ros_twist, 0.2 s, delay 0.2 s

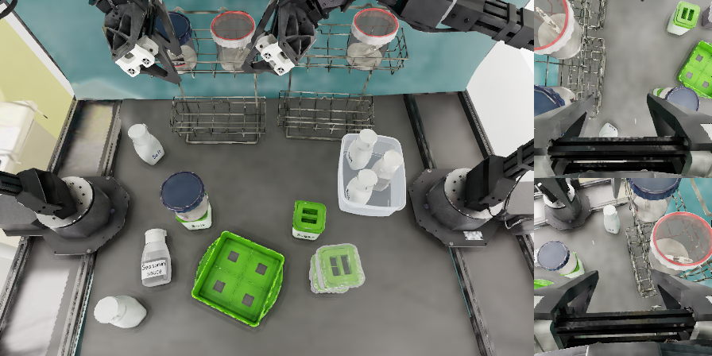R 163 22 357, 15 75 -65, 98 -20 -1, 62. L 147 152 350, 4 -49 -87, -100 -9 1, 63. Camera -258 -1 701, 45 0 -89, -2 -100 -1

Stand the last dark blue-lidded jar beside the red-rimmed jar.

right_twist: {linear: {x: -0.080, y: 0.030, z: -0.046}, angular: {x: -0.07, y: 0.00, z: 0.02}}
right_gripper: {position: 0.063}
left_twist: {linear: {x: -0.073, y: 0.025, z: -0.060}, angular: {x: -0.05, y: -0.01, z: -0.04}}
left_gripper: {position: 0.063}
